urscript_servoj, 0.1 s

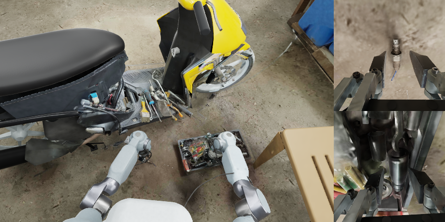R joints -27 67 -12 45 141 -21 71, 485 -233 48, -11 23 -97, -90 -43 0, 36. L joints 37 -84 -4 -55 -111 3 -75, 474 113 30, -2 -9 -100, 94 -33 1, 34. Camera 50 -22 1434, 48 3 -88, 10 -100 2
servoj([-0.4636, 1.1609, -0.2025, 0.7876, 2.4619, -0.3579, 1.2355]) # right
rq_move(164) # right
servoj([0.6389, -1.4602, -0.0663, -0.9525, -1.9392, 0.0479, -1.3095]) # left
rq_move(171) # left

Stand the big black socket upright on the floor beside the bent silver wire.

servoj([-0.4578, 1.1676, -0.2094, 0.7635, 2.4564, -0.3623, 1.2230]) # right
rq_move(166) # right
servoj([0.6319, -1.4595, -0.0499, -0.9261, -1.9441, 0.0477, -1.2895]) # left
rq_move(174) # left
